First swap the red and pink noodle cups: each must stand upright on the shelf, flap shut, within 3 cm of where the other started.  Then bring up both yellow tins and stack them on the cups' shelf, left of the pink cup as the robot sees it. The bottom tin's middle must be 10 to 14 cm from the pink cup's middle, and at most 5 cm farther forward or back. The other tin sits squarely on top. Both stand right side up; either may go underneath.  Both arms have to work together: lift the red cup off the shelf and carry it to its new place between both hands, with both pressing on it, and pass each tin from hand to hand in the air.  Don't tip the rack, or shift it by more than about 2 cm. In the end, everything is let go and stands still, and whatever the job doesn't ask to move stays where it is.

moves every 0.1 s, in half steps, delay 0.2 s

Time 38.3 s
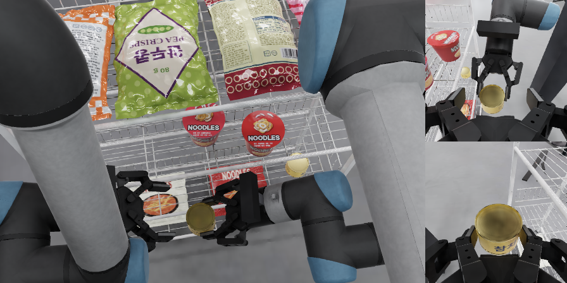C563 R493717313418557498498500600058 L479688309583554514516500401085

R509460495502486502490
R504476499502494502490
R502486500
R500490502
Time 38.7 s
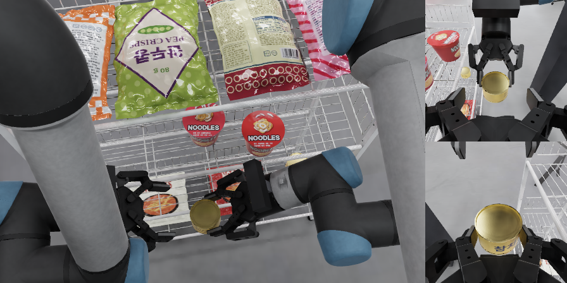C563 R496707312418556487485501599058 L479688309583554514516500401085

R500492502
R500494502
R499494504
R499494504
R497494504
R497494504
R497494504
R497494504
R497494504
R500494502
R500496502
hold
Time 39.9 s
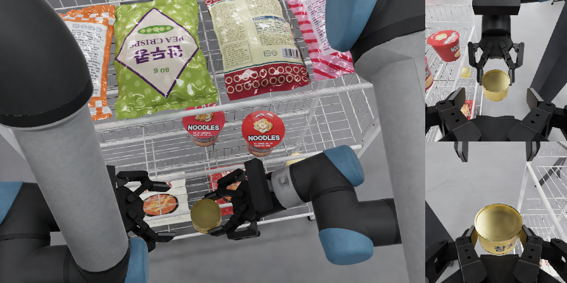C563 R496705312418556486484500599058 L479688309583554514516500401085

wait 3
L508506503
L517512505
L541528511
L560544514
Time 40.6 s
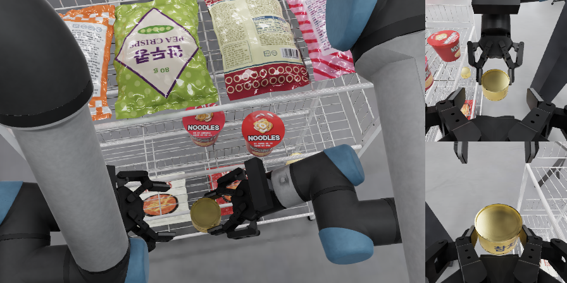C563 R496705312418556487484500599058 L479688309583554514516500401085

L574552517
L581556516
L573550512
L563544511
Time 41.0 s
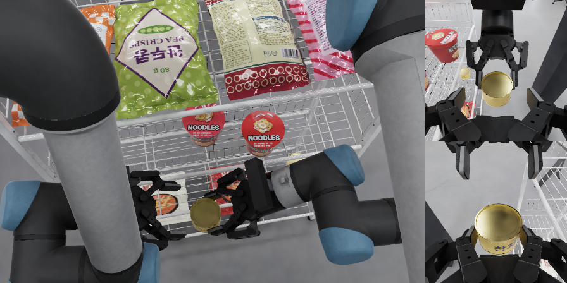C563 R496705312418556486483500599058 L485692311583554514516500401085

L548534506
L536526504
L524516502500500500489
L514510500500500500489
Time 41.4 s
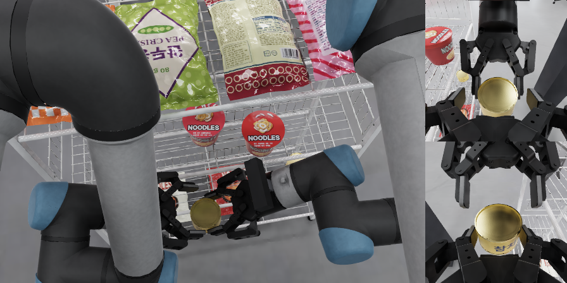C563 R496705312418556486483500599058 L493697312583554514516500401085

L508506499500500500483
L504504501500500500483
L502504500500500500485
L502502500500500500488
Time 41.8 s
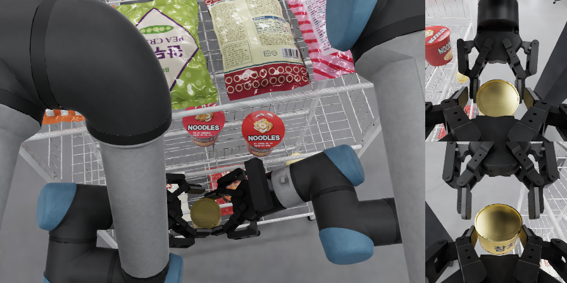C563 R496705312418556486483500599058 L495699313583554514517500401075

L500502498500500500486
L500502498500500500488
L500502498500500500460
L500502500500500502460
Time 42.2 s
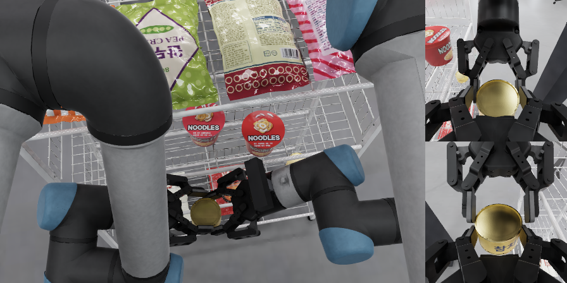C563 R496705312418556486484500599058 L495699313583554514517500401064

L498500498500500502460
L498500498500500502460
L498500498500500502460
hold
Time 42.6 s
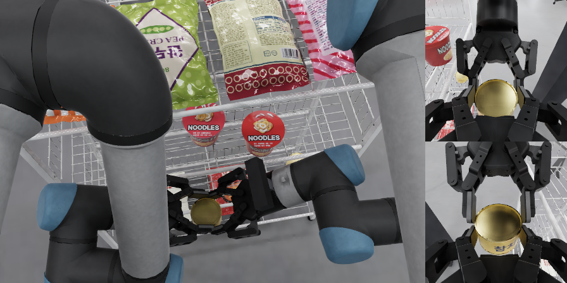C563 R496705312418556487484500599058 L496699312583554514517500401058

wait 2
R498500500500498500527
R498500500500500500527
R498500500500500500527
R498500500500500500527
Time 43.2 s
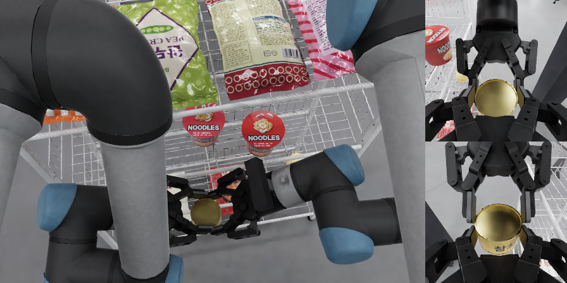C563 R496705312418556486484500599058 L495699312583555514517500401058

R504504501500500500527
R508512501500500500513
R520528503 L498498502500494500490
R527546507500504498500 L495494503500490500490
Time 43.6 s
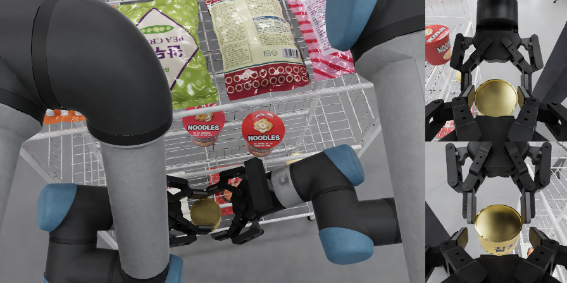C563 R496705312418556486484500599085 L495699312582555514517500401058

R511564508500518498500 L486488508502474500490
R490576509499534496500 L478482510500462500490
R470580509499544496500 L462474518500440500490
R456578507499552496500 L452466522500422498490
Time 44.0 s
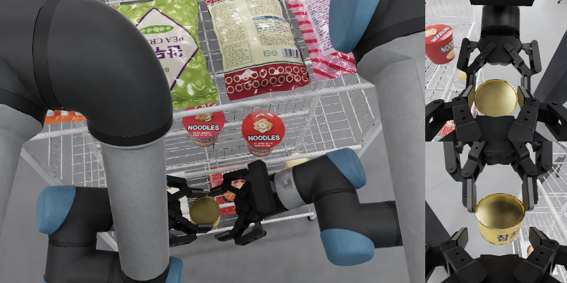C563 R497708312418556487484500599085 L495698313582555516520500402058

R456582507499560496500 L441466535500408498490
R460586509501566496500 L435466546500400498490
R482606521500578498500 L430472563501394496490
R503624531502588500500 L426480575503392496490
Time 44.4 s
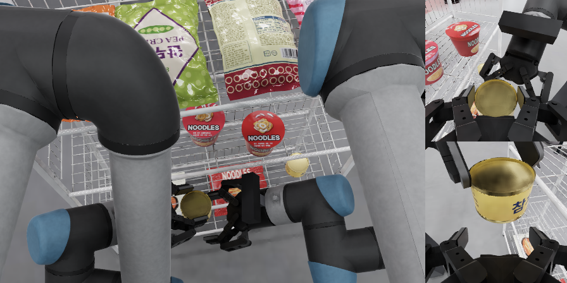C563 R493718314418558505506500600085 L489695316572556540548501412058

R539644545502596502500 L424490591503390496490
R570656556503602505500 L422500602503390496490
R600654566503604505500 L420508612503390496490
R626646572505606505500 L421514620503390496490
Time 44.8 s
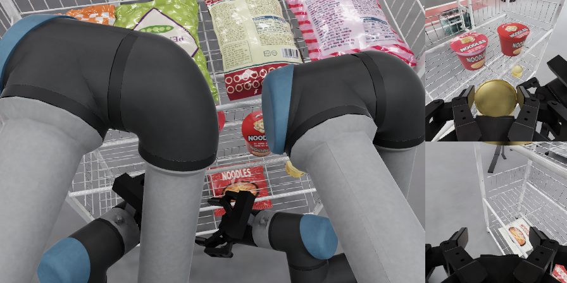C563 R492733318426559532539500592085 L481693325548556568581501442058

R649626578503604505500 L422520623502392498490
R666606583503602505500 L426524625502396498490
R684584586504600503500 L441534610504416501490
R696566590502598502500 L454542594504438501490
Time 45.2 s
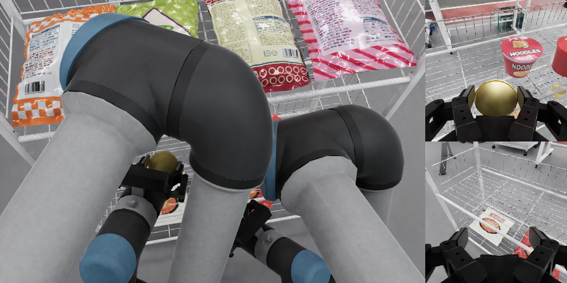C563 R503748325442557558570500571085 L472695337518556581598500478058

R705554594502598500500 L471542566504460501490
R711546595502598500500 L484540544502478498490
R700542589500590500500 L492532525502488498490
R689538581500584500500 L496526511
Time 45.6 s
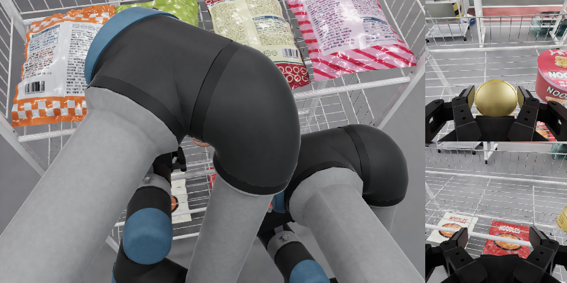C563 R524758336469556577593500537085 L465699350490555583599501512058

R652530562500568500500 L497518504
R620524547500552500500 L498512500
R580516530500536500500 L498508500500500500527
R550512517500522498500 L498506500498500500527
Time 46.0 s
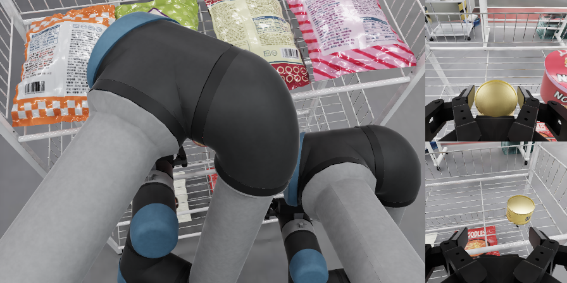C563 R549763348501556583600500499085 L465702353486554583599500517058

R529508507500512498500 L500504500498500500527
R518506501500506498500 L500504500498500500527
R512506498 L500502500498500500525
R509504497 L500502500500500500510
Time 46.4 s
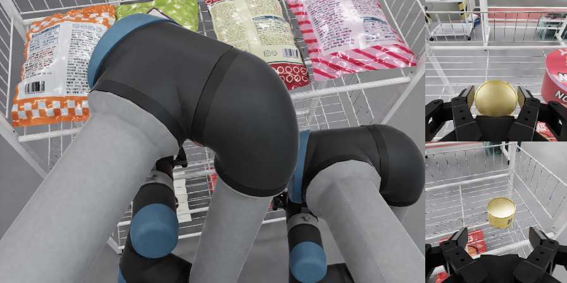C563 R556764351510556582599500488085 L464703353486554583599500517067

R509504497
R507504497
R507504497
R507504497
R507504497
R507504497
R506502499
R504502499
hold
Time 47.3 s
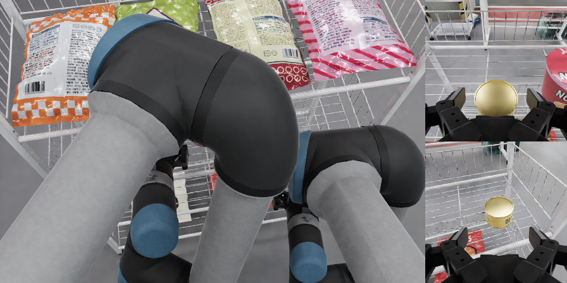C563 R556764351511556582599500487085 L464703353486554583599500517085

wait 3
R500506510 L501494492
R501512518 L503490484
R505530543 L506476463
R507544566 L509462445500502500500
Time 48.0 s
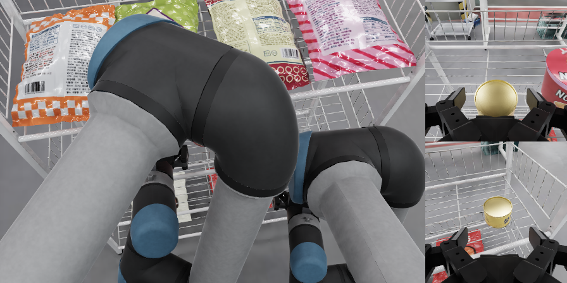C563 R557765351511556582599500487085 L464703353486554583599500517085

R509554579 L521454426500518500500
R510560587 L532448416500534500500
R509554579 L545450412500560500500
R508548570 L556454410500578500500
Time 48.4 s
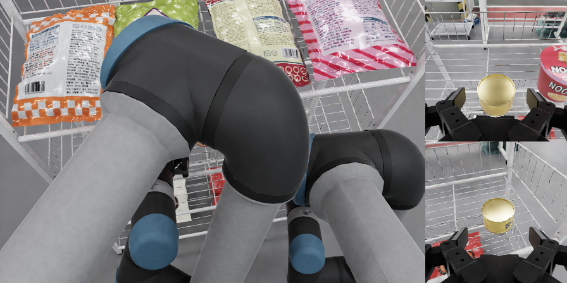C563 R558769358511556582599500487085 L466700347488555583599500514085

R507538554 L562460409500594500500
R505528541 L564462407502604500500
R504518527500500502491 L564466407502610500500
R501512516500500502491 L560466407502612498500
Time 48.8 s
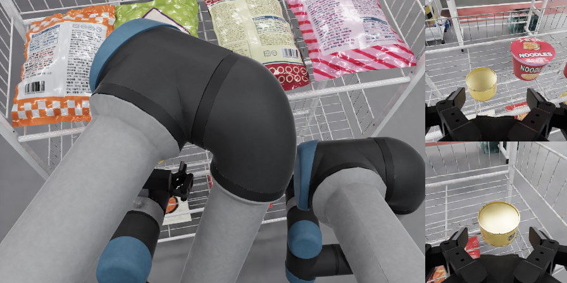C563 R559775366511556582599500487085 L472695337512555582599500485085

R501506508498500502481 L552466407502612498500
R499504504498500500481 L544466410502612498500
R500502500498500500460 L529468414503606496500
R500502502500500500460 L516470419503602496500
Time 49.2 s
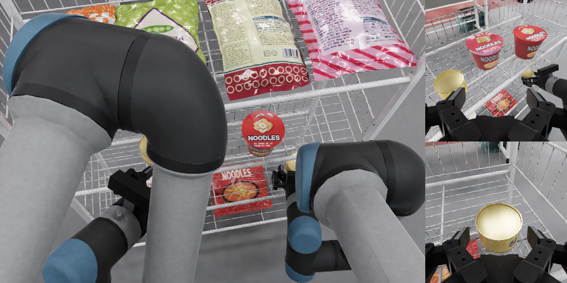C563 R559777369511556582599500487080 L479693327544556570585500447085

R498500502500500500460 L500472429503592496500
R498500502500500500460 L488476437501584496500
R498492498500500500460 L482478448501572496500
R497486493500500500460 L481480456501562496500
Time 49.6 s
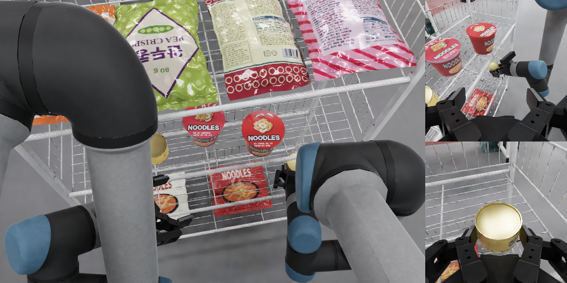C563 R559777369511556582599500486059 L482690317570556544553500415085

R494464485500500500460 L483484467501546496500
R492442478 L486486475501534496500
R463428457500484500490 L491490484501522496500
R435422438500470502490 L493492491500512498500
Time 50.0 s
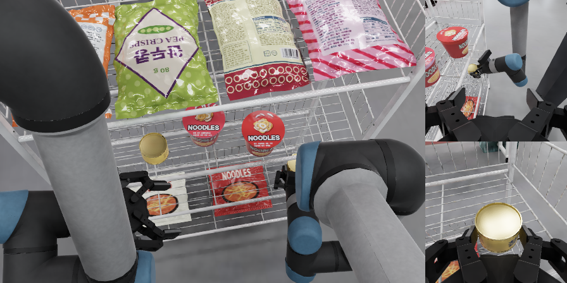C563 R560776368512556582599499486058 L480689310581556520524500403085

R391428413500448502490 L497494495500506498500
R354436392502430502490 L498494498
R328444376502416500490 L498496500
R312450367502408500490 L498496500
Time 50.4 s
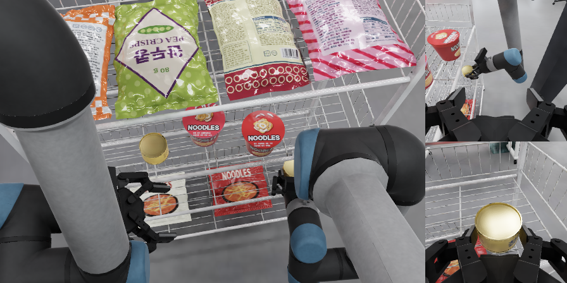C563 R555769362506557582600500493058 L480688309583555514517500402085

R305452359502404500490 L498496502
R301454357502402500490 L498496502
R305444357502400500490 L498496502
R309436358502398500490 L500496502
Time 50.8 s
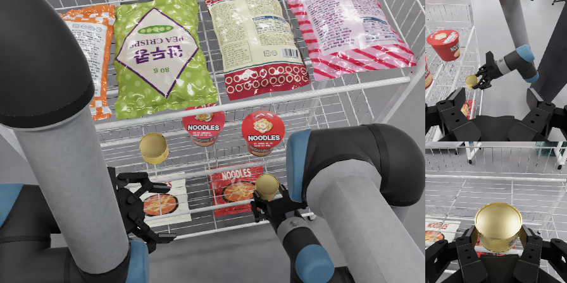C563 R535763347477557579596500527058 L479688308583554514517500401085

R322414364502396502490 L500496502
R334394368502392502490 L500496502
R356364380500390502490 L500496502
R374338391500388502490 L500496502
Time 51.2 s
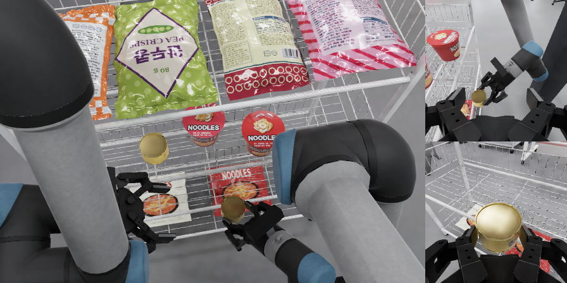C563 R510756328444557561573500568058 L479688308583554514517500401085

R409320414500392502490
R440310433502398502490
R475310457501410504490
R500314478501420504490
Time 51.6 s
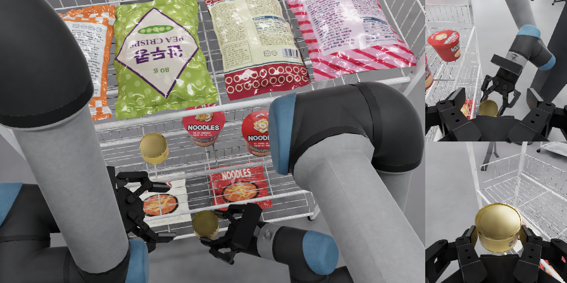C563 R495742316425557533541500591058 L479688309583554514517500401085

R516330491499432504490
R525348498499442504490
R522380500499456504490
R520406499499466504490
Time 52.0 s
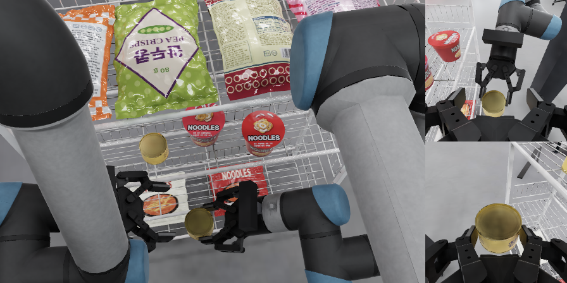C563 R493719312418557501501500600058 L479687309583554514517500401085

R512438500500478502490
R508460499500488502490
R504476501500494502490
R502486500
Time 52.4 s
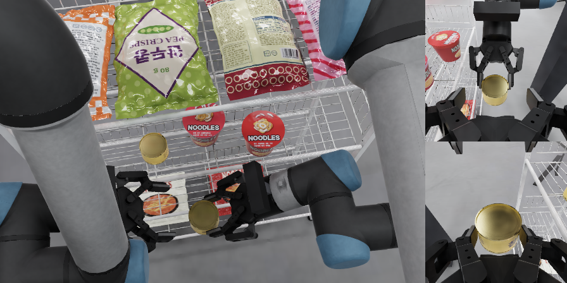C563 R495707312418556487485500599058 L479687309583554514517500401085

R500490502
R500492502
R500494502
R500494502
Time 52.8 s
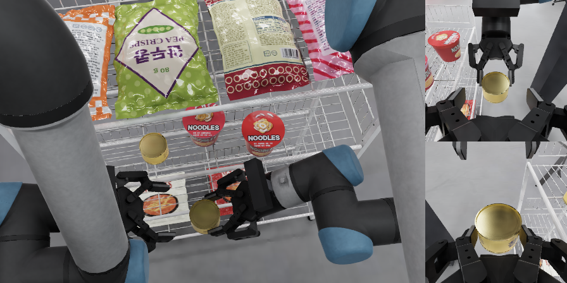C563 R496706312418556486483501599058 L479687309583554514517500401085

R500494502
R500494502
R498494502
R498494502
R498494500
R500496500
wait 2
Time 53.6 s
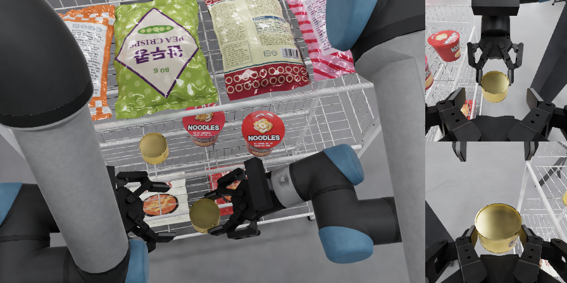C563 R496705312418556486483500599058 L479687309583554514517500401085

hold
L508506501
L515514505
L539530509
L558546514
L570556516
L578560517
L571554514
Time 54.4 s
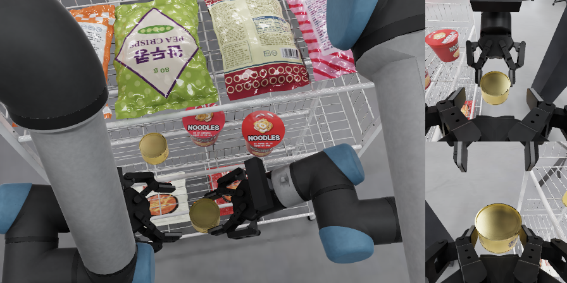C563 R496705312418556486483500599058 L483691309583554514517500401085

L563546511
L549534508
L537524506
L524514504502500502489
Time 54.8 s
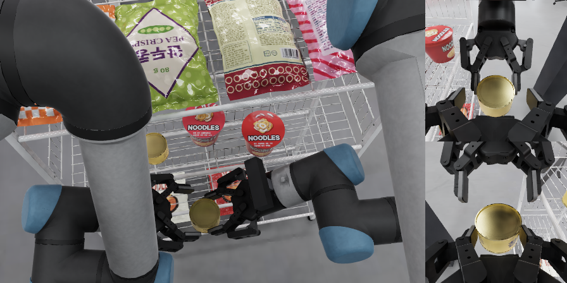C563 R496705312418556486483500599058 L491697311583554514517500401085

L516508503502500502489
L508504501500500502483
L504502501500500500483
L502502500500500500486
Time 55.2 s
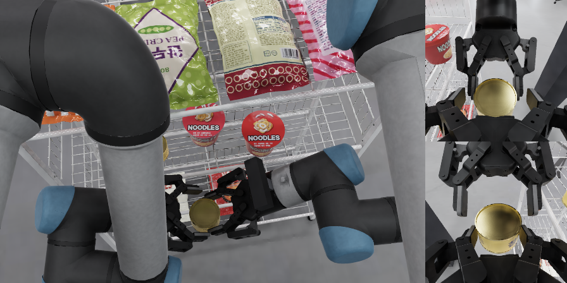C563 R496705312418556486483500599058 L495699312583554514517500401081

L502502500500500500488
L502500500500500500487
L502500500500500500488
L502500502500502500460
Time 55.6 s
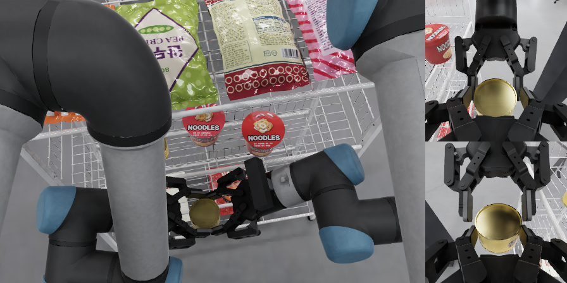C563 R496705312418556486483500599058 L495699312583555514517500401068

L502500500500502500460
L502500500500502500460
L502500500500500500460
L502500500500500500460
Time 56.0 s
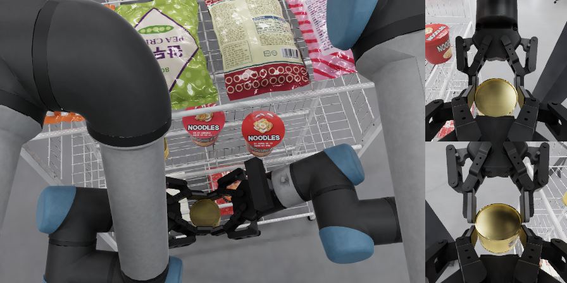C563 R496705312418556486483501599058 L495700312583555514517500401059

hold
R498500502502500500527
R498500502502500500527
R498500502502500500527
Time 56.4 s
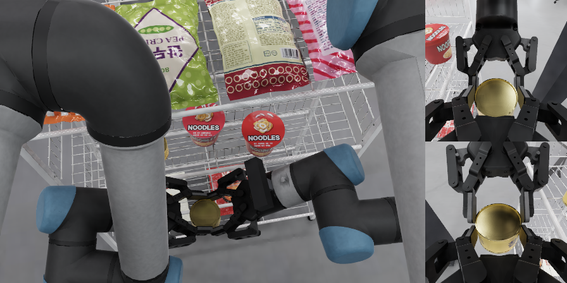C563 R496705312418556486483501599058 L495700312583555514517500401059

R498500500502500500527
R506500501500500500527
R514500502500500500513
R536500504 L498496502500494500490
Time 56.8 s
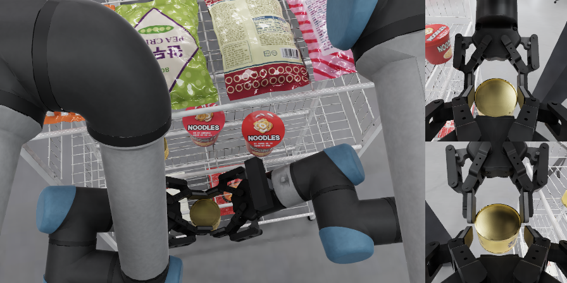C563 R496705312418556486484500599079 L495699312583554515517500401058

R557498510500502500500 L493492507500490500490
R575488515499520496500 L477480516500472500490
R586476521497536491500 L463470526500456500490
R583464522496556487500 L445458539500434500490
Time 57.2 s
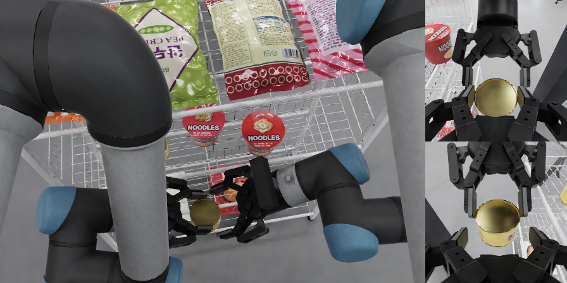C563 R499705313418556487484500599085 L495699312582554516519500402058

R577456523497568483500 L429450549500416500490
R573450523495580481500 L417450557500404500490
R571444524495588481500 L411450560502398498490
R569442524495590481500 L413456558502402498490
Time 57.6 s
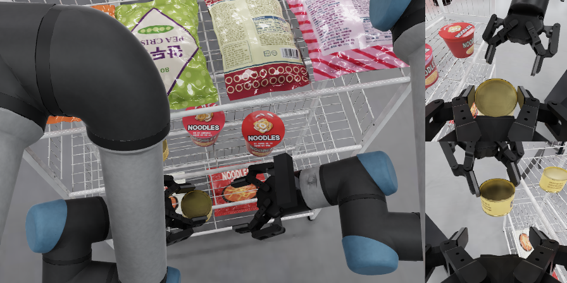C563 R508702315419559499499501600085 L491696316578555531537500407058

R569442522495590481500 L418462553502408498490
R558450518496576485500 L432470541502426498490
R546460514496562489500 L448478532502442498490
R531474507497540493500 L464484520502462498490
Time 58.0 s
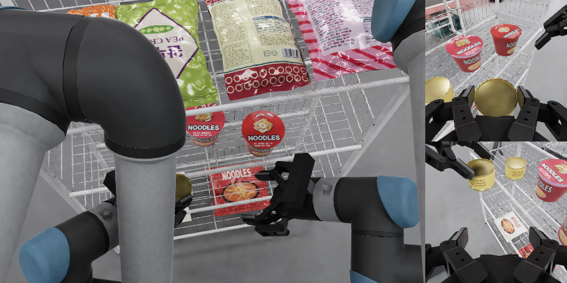C563 R516695318429566525534501594085 L480691323559556559571500429058

R518486501499524496500 L478490512502478498490
R509494497498512498500 L489494506500488500490
R505500497498506498500 L493496503500494500490
R501502494 L496496501
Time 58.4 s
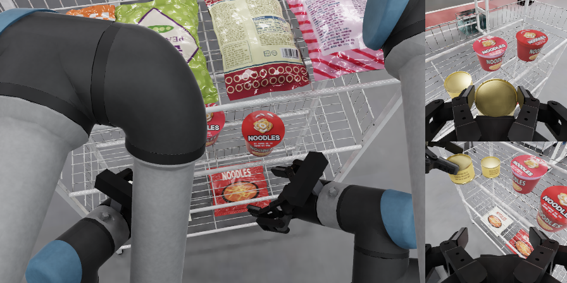C563 R522690321440569541556500583085 L474689326544555571585500448058

R501502494 L498496500
R499502494
R499502496
R499502496 L500496502
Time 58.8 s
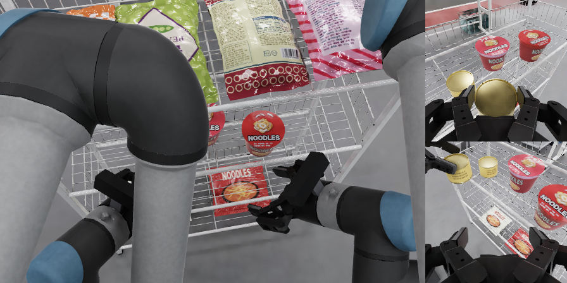C563 R522690321441569542558500582085 L474689326542555572586500449058

R499502496
R501502496
R501502496
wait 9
L497502508500494500490
L493502517500486500490
L485504542500468500490
L476506567500450500490
L466508594500428500490
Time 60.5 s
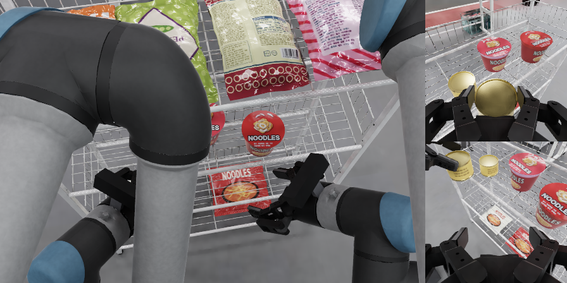C563 R522690320442570542558500582085 L474688328540555573587500452058

L458508615502412500490
L455508624502404500490
L454508628502402500490
L465512602502422500490
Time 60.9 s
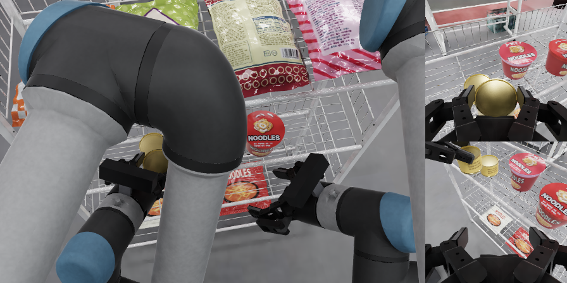C563 R522690320442570542558500582085 L470689338520555581597500476058

L475516575502442500490
L486518546502464500490
L494520525502480500490
L498518514500490500490
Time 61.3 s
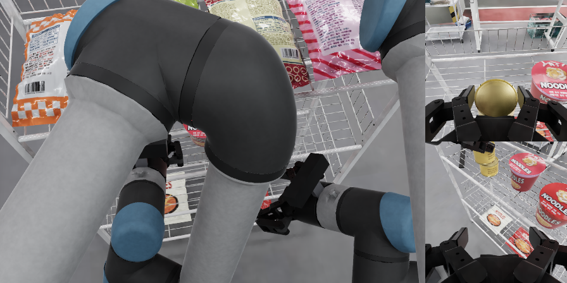C563 R522690320442570542558500582085 L465691350491555583599500510058

L501516506
L500514502
L500512500
L500510498500500500527
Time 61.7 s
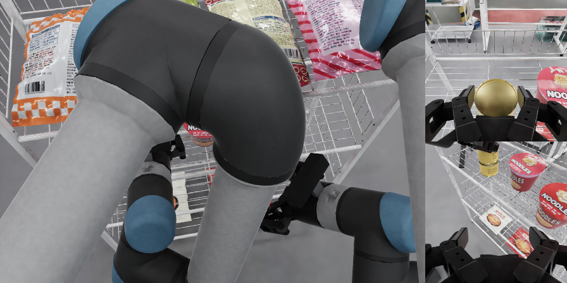C563 R522690320442570542558500582085 L464692353486554583599500516058

L498510498500500500527
L498510498500500500527
L498508498500500500527
L498508498498500500525
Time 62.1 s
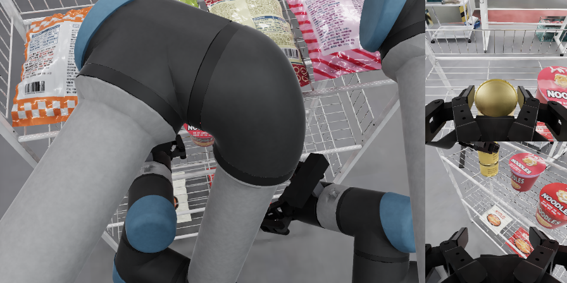C563 R522690320442570542558500582085 L465693353486554583599500517059

L498508498498500500510
L498508498
L498506498
L498506498
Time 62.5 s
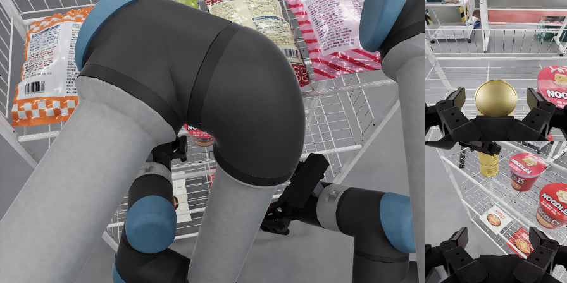C563 R522690320442570542558500582085 L465693353486554583599500517085

L498506498
L498506498
L498506498
L498506498
L498506498
L498504498
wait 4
